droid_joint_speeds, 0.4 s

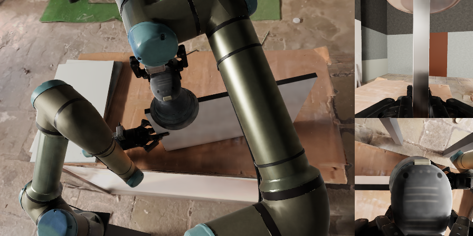R joints 114 -83 59 -66 -90 10, 404 -21 486, 0 0 -100, -25 97 0, 75. L joints 54 -45 137 -275 -129 180, 373 38 183, 25 -97 2, -97 -25 -1, 20. Camera -9 -195 1073, 43 19 -88, 11 -98 -16

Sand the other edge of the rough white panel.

[-0.11, -0.06, 0.07, -0.01, 0.00, -0.11, 0.60, 0.00, 0.00, 0.00, 0.00, 0.00, 0.00, 1.00]
